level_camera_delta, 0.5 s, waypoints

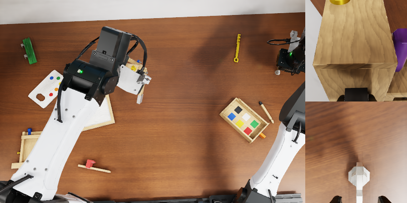R 494 848 470, 5 98 18, 96 0 -28, 26. L -116 618 356, -10 78 62, -45 52 -72, 14. Camera 896, 0 93 37, 100 0 0

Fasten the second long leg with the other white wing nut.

R501520501499499501501 L500500500500500500486
